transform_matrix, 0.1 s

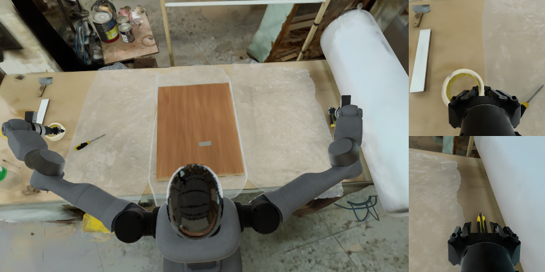R 603 -815 108, 61 -34 -72, -22 -94 26, 46. L 571 737 85, 50 -7 -86, -9 -100 3, 14. Camera -144 -11 1209, 49 -3 -87, -6 -100 0
right matrix: 0.764 -0.219 0.607 0.603 0.003 -0.939 -0.343 -0.815 0.645 0.264 -0.717 0.108; gripper: 0.046
left matrix: 0.860 -0.091 0.502 0.571 -0.065 -0.996 -0.068 0.737 0.506 0.026 -0.862 0.085; gripper: 0.014

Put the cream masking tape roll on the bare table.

right matrix: 0.764 -0.218 0.607 0.603 0.003 -0.940 -0.342 -0.815 0.645 0.263 -0.717 0.108; gripper: 0.045
left matrix: 0.865 0.006 0.501 0.539 0.003 -1.000 0.005 0.786 0.501 -0.003 -0.865 0.085; gripper: 0.000
